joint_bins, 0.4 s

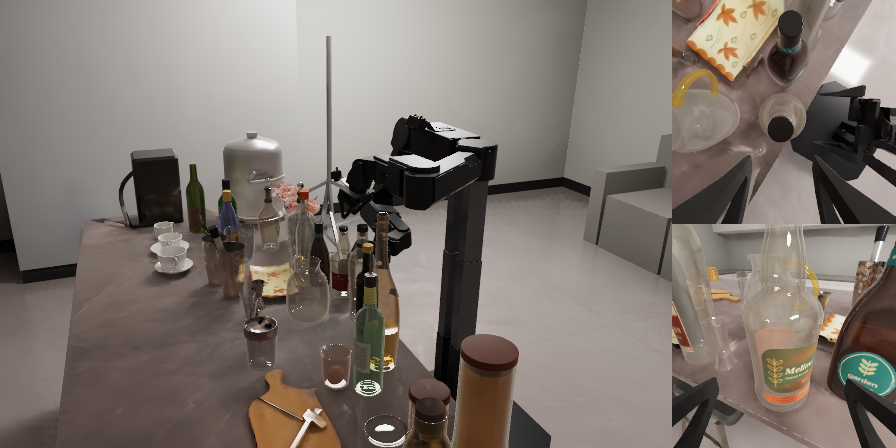R joints -12 24 88 -110 -20 -62 -3, 287 3 91, 91 41 -8, 41 -91 0, 99. L joints 91 -37 -93 127 91 30 -67, 350 55 283, 18 -30 -94, -87 -50 0, 47. Camera 1002 1680 887, -33 -88 -34, -94 35 0

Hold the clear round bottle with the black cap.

124 125 125 132 125 131 129 252 126 130 125 127 126 129 131 123
